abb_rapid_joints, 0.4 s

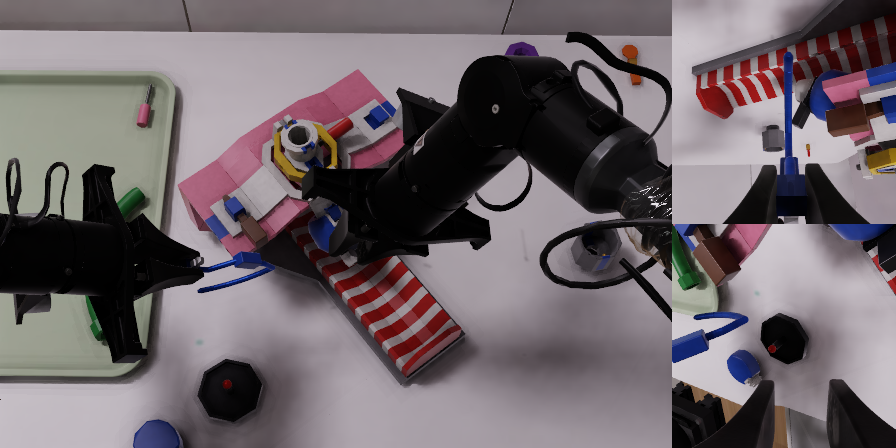R joints 33 106 -81 28 63 22, 274 -8 181, -12 49 -86, -4 -87 -49, 22. L joints -5 81 -39 -60 47 -69, 257 138 174, 23 -67 -71, 96 27 6, 12. Camera -28 -8 864, 43 2 -90, 2 -100 -1
T_ROB_R: MoveAbsJ [33.1,105.9,-81.3,28.5,63.4,22.2], vmax, fine, tool0;
T_ROB_R: g_MoveTo 21.9;
T_ROB_L: MoveAbsJ [-5.5,80.6,-38.6,-59.5,47.4,-69.0], vmax, fine, tool0;
T_ROB_L: g_MoveTo 11.5;

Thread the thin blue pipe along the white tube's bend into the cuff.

T_ROB_R: MoveAbsJ [39.5,107.7,-78.1,27.1,57.9,70.1], vmax, fine, tool0;
T_ROB_L: MoveAbsJ [-18.4,86.6,-33.8,-71.4,33.3,-60.8], vmax, fine, tool0;
T_ROB_L: g_MoveTo 0.0;
